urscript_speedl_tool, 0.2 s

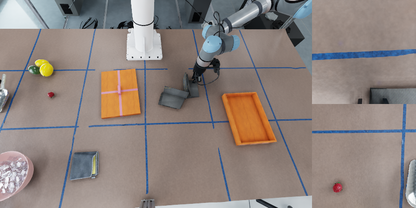R -736 606 371, 12 99 6, -99 12 -3, 88. L 291 802 556, 0 100 0, -1 0 -100, 32. Camera 825, 4 91 42, 100 -4 0

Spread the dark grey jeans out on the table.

speedl(in_tool([0.000, 0.000, 0.000, 0.00, 0.00, 0.00]), a=5) # right
rq_move(0) # right
speedl(in_tool([-0.001, 0.000, 0.011, 0.00, 0.00, 0.00]), a=5) # left
rq_move(162) # left
